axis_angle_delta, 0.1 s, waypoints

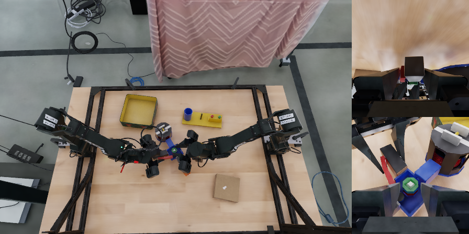R -20 23 80, 22 79 -58, 96 -27 0, 31. L -39 93 61, 18 -70 -69, 97 24 1, 40. Camera -299 27 1019, 43 -1 -90, -2 -100 0

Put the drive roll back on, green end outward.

right position: 0.0 -0.1 0.9; rotation: -0.37 -0.87 0.33 0.6; gripper: 3.1
left position: 0.0 -0.1 0.8; rotation: -0.30 0.55 -0.78 0.5; gripper: 0.0
